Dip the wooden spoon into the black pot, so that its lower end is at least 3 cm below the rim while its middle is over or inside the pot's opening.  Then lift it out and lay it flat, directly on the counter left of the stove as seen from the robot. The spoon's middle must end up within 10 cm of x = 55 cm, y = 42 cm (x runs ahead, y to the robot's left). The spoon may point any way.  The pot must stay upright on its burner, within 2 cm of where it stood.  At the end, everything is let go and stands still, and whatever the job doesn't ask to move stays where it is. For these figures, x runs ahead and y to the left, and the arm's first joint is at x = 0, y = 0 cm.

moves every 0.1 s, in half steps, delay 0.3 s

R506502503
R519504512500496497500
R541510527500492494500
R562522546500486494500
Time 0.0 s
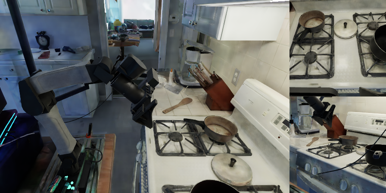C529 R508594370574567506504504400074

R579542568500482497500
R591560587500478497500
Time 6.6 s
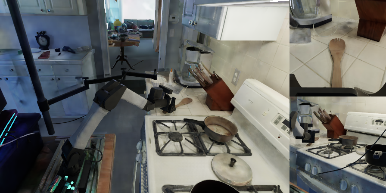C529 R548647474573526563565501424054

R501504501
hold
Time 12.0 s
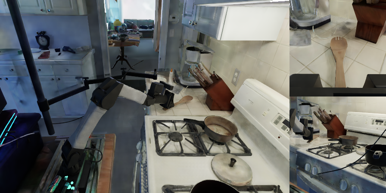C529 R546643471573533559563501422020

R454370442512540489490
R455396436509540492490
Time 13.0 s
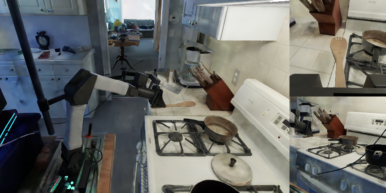C529 R529624443590536523526498403020

R480432410512526495490
R488436405512524495490
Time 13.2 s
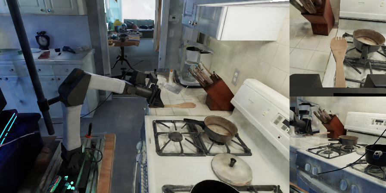C529 R526621438591537517519498402020

R490440403512522495490
R491444408512520495490
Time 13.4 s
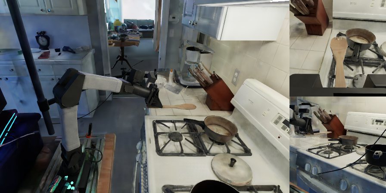C529 R524618432592538512514498401020

R491448410510516496490
R491450413510514496490
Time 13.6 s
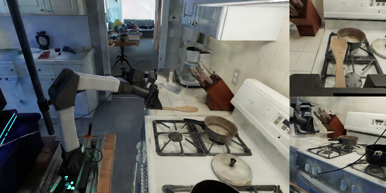C529 R524616424592539507508498400020

R491452416510512496490
R489454417509510498490
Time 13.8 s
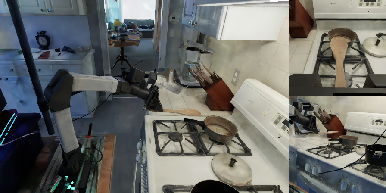C529 R524614416592540501502499400020

R489456417509508498490
R491458419509508498490
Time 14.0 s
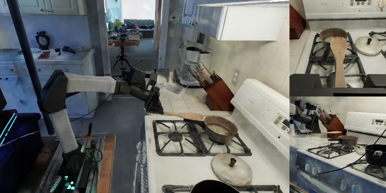C529 R524612408591541497497499400020

R489458420506506497490
R489458420506506497490
